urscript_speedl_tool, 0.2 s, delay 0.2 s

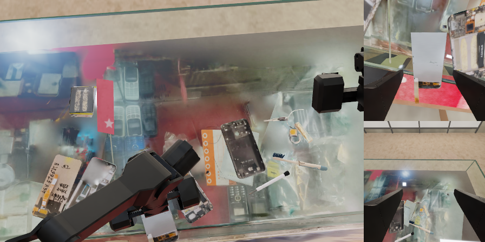R 305 621 381, -10 63 77, 99 1 12, 86. L -59 871 189, -2 100 -2, 95 2 31, 83. Camera 920, 0 91 42, 100 0 0

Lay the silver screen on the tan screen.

speedl(in_tool([0.000, 0.000, 0.000, 0.00, 0.00, 0.00]), a=5) # right
rq_move(0) # right
speedl(in_tool([-0.015, 0.006, 0.055, 0.01, -0.04, 0.00]), a=5) # left
rq_move(26) # left
